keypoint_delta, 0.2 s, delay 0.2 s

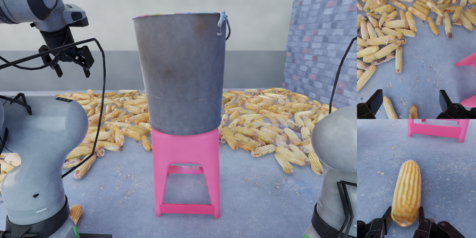R 29 597 344, -18 58 79, 97 0 23, 42. L -338 127 778, 2 88 48, 100 1 -7, 88. Camera 617, 0 33 94, 100 0 0

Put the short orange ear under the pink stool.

R499455503538501509460501491
